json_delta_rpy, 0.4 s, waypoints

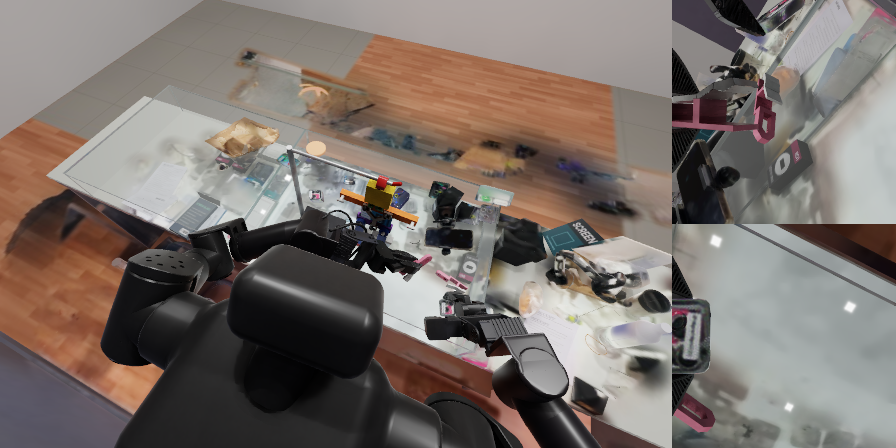R 342 -280 67, 40 17 -90, 79 43 43, 49. L 403 -145 124, 38 -77 -51, 71 60 -38, 20. Camera 22 -66 894, 46 21 -86, 41 -91 0

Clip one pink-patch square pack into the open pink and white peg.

{"right": {"position": {"x": -12.9, "y": 67.0, "z": 11.0}, "rotation": {"roll": -1.4, "pitch": -21.1, "yaw": 25.6}, "grip": 0.37}, "left": {"position": {"x": 23.7, "y": -41.2, "z": 24.4}, "rotation": {"roll": -3.7, "pitch": 6.2, "yaw": 11.1}, "grip": 0.00}}
